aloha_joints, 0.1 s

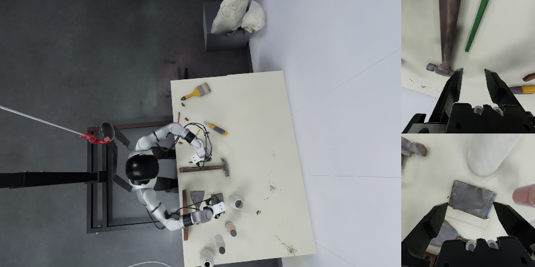R joints -70 -64 38 24 57 70 19, 368 -246 68, 46 15 -87, 31 -95 0, 81. L joints -97 40 -81 25 16 -26 -64, 356 47 61, 26 -10 -96, -26 95 -16, 39. Camera 283 -45 1360, 3 18 -98, 99 -11 1
[-1.692, 0.696, -1.407, 0.438, 0.271, -0.456, -1.121, 0.48, -1.215, -1.109, 0.659, 0.414, 1.000, 1.219, 0.329, 1.00]

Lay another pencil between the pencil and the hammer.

[-1.668, 0.780, -1.383, 0.358, 0.183, -0.387, -1.179, 0.46, -1.215, -1.109, 0.659, 0.414, 1.000, 1.219, 0.329, 1.00]
